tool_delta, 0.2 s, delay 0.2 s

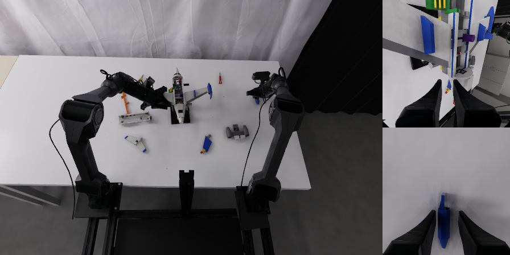R 367 893 702, -5 92 39, 99 0 12, 33. L -91 782 556, 74 68 2, 67 -74 7, 16. Camera 918, 2 87 49, 100 -2 0

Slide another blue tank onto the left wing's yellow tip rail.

R500497507500500500502 L500500500500500500499
